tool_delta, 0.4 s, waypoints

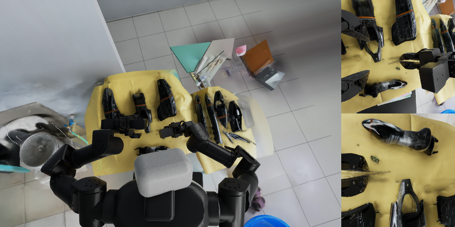R -40 1197 311, -47 87 14, -24 -28 93, 8. L -167 1035 296, 35 91 21, 1 22 -98, 66. Camera 1204, 0 94 34, 100 0 0

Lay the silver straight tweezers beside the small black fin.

R504500491500500500492 L499500500500500500501
